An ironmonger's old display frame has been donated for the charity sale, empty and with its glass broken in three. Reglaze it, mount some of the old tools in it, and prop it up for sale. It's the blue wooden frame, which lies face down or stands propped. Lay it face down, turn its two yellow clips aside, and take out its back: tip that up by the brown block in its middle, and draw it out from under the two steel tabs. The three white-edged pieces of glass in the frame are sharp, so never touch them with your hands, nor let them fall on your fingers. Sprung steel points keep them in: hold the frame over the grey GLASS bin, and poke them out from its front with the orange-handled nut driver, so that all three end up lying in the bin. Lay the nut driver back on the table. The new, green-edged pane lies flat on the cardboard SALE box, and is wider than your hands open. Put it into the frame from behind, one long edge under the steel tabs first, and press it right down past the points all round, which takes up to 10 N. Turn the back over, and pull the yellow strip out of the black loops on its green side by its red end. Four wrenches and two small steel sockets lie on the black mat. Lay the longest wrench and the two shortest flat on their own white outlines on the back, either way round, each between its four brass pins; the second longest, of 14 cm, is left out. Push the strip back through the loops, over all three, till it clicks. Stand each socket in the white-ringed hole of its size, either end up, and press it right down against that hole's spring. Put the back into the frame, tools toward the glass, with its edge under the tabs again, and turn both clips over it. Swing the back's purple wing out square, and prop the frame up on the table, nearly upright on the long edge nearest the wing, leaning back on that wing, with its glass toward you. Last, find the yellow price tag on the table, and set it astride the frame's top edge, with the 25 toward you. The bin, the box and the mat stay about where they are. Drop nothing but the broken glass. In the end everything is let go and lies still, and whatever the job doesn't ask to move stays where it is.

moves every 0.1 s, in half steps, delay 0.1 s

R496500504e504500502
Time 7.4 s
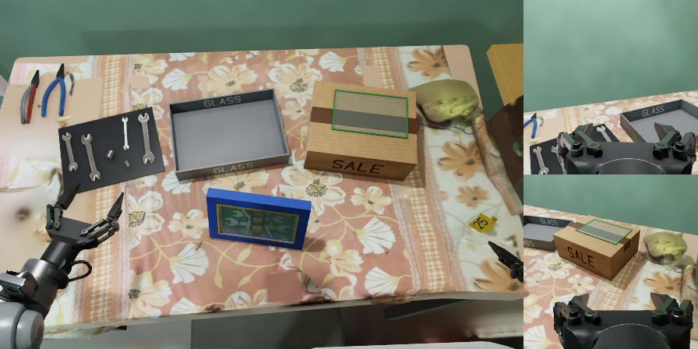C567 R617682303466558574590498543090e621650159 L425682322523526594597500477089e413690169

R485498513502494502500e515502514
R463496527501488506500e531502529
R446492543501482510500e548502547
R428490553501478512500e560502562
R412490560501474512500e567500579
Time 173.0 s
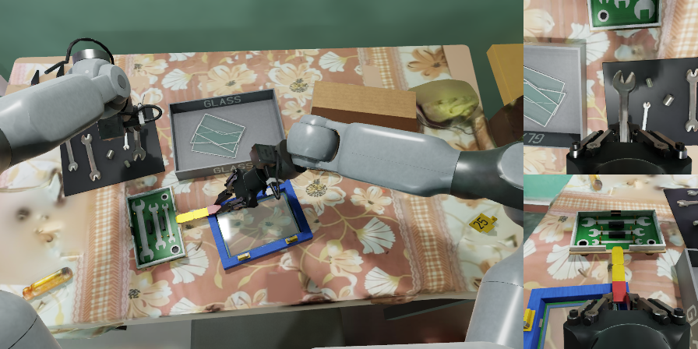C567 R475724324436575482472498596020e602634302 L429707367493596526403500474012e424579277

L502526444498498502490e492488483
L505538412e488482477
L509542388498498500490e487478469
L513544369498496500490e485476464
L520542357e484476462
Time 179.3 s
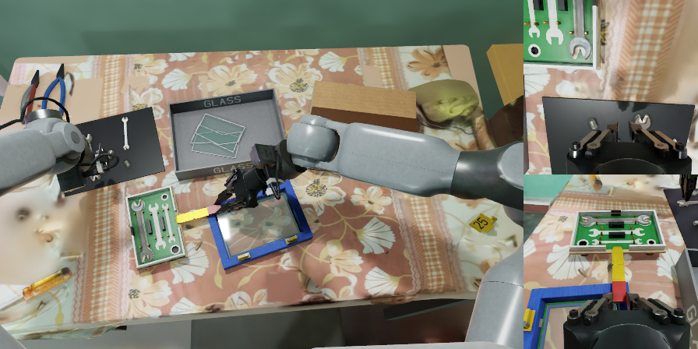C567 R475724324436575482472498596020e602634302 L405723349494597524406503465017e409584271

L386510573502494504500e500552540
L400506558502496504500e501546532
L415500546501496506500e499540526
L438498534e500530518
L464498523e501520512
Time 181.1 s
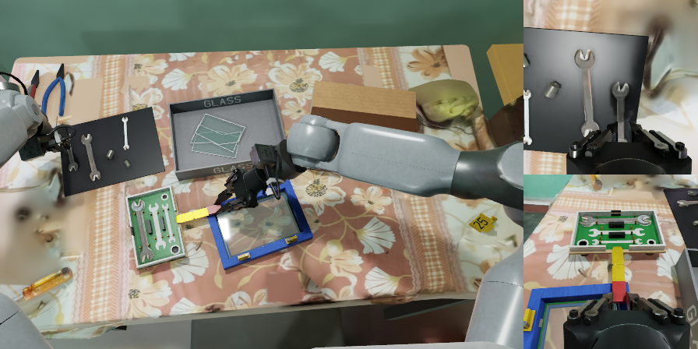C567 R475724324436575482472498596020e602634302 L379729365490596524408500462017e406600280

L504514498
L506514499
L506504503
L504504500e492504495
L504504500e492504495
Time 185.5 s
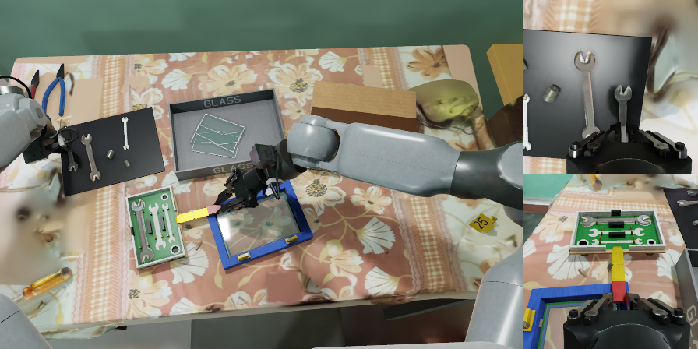C567 R475724324436575482472498596020e602634302 L379731365490596525407500462009e405601280

L502484496
L502464496
L502432502
L502416504
L519418488
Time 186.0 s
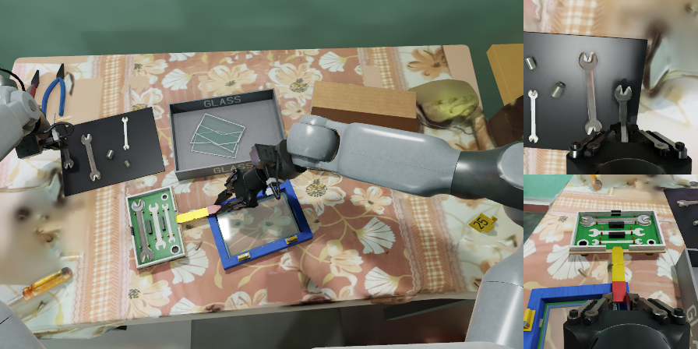C567 R475724324436575482472498596020e602634302 L379723365490597524407500462009e405596277

L539426472
L554434463
L554434463
L552432463e499450446
L550432463e498454443
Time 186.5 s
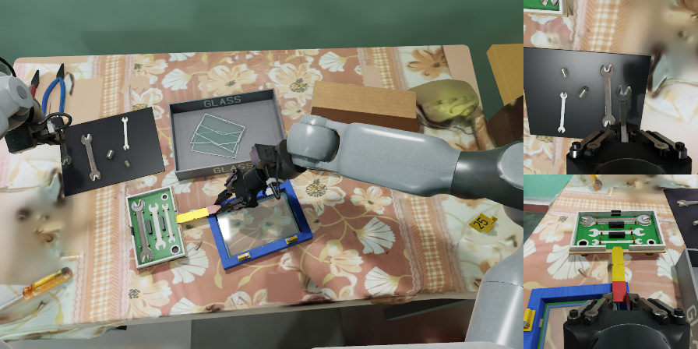C567 R475724324436575482472498596020e602634302 L388705357489596524407499462009e406582266

L534460477
L515486491
L502500496
hold
hold
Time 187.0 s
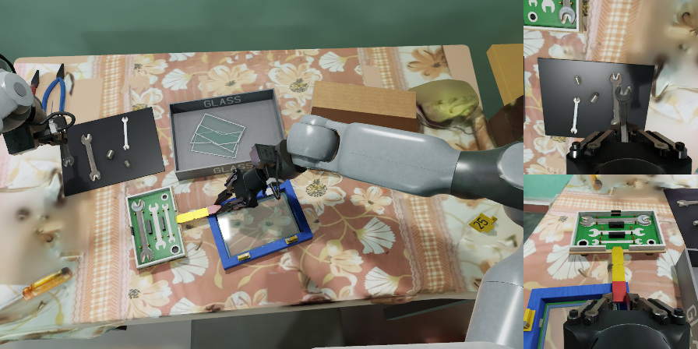C567 R475724324436575482472498596020e602634302 L394698354490596524407500463009e406577260

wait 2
L510506499e500502502
L533522491500502500492e500502504
L569544477500506498492e500504504
L599564455500506498492e499506506
L621572436498506498492e497508508
L633572415496506498492e497508508
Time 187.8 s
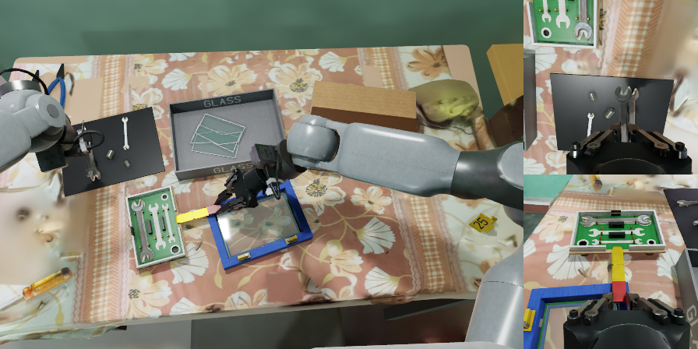C567 R475724324436575482472498596020e602634302 L407706349490596526407500464009e406578261

L635564397498506498492e497508506
L626554386496506498492e495508506
L610544380494504497492e495508506
L589530392e495508506
L565520410e498506504
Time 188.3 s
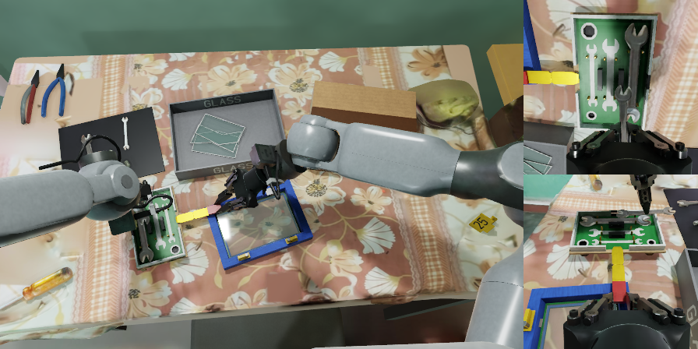C567 R475724324436575482472498596020e602634302 L435719325490596526406500466009e405579262

L540510442e498504502
L517506474e498504502
L507502495
hold
hold
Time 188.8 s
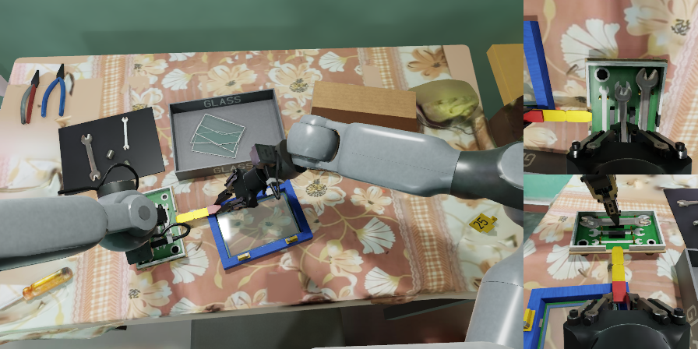C567 R475724324436575482472498596020e602634302 L442721315491596525405500467009e405580262

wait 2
L502506500500504500492
L502512502500508500492
L502512500498506500492
L498510500
L498506502
L498504502
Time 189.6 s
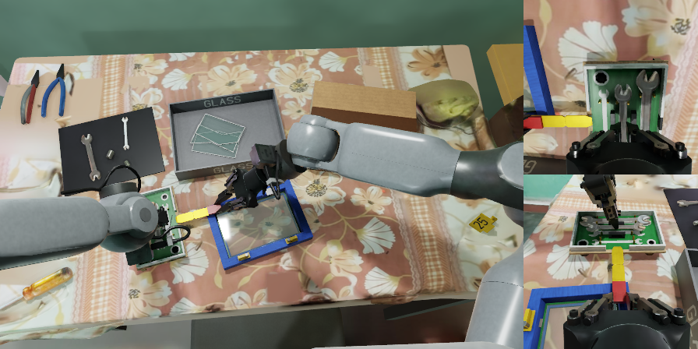C567 R475724324436575482472498596020e602634302 L443723315492597524404500471009e405581264

L500502504
L502502504
L502502504
L500502504
L500504504
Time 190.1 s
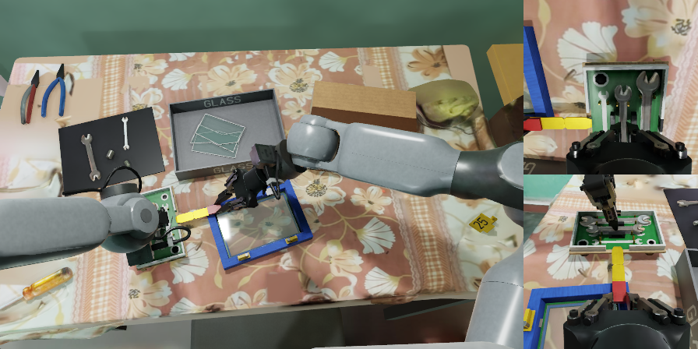C567 R475724324436575482472498596020e602634302 L443724314492597524404499471009e405581264

L500506504
L500508504
L500510504
L500506504
L500502504
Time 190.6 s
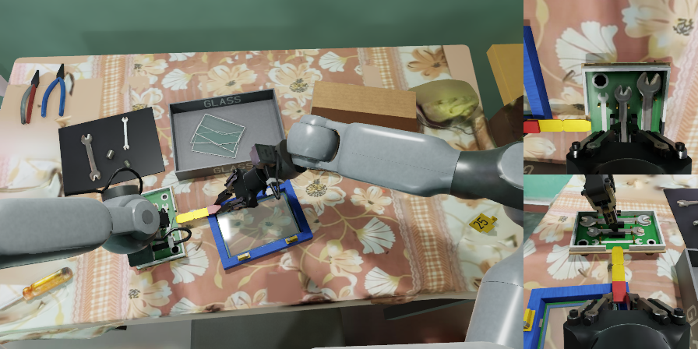C567 R475724324436575482472498596020e602634302 L443725315492597524404499470009e405582266

L500500504
L500500504
hold
hold
L500500502502500500514
L500500500500500500508
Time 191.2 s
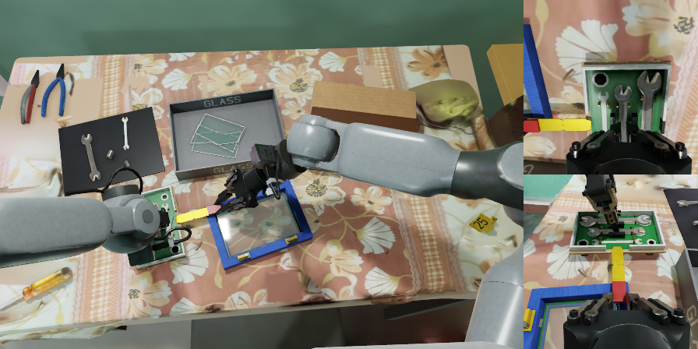C567 R475724324436575482472498596020e602634302 L442725315492597525404500471010e405582266

L500500498500500500505
hold
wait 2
L500488496
L500474496
L500446500
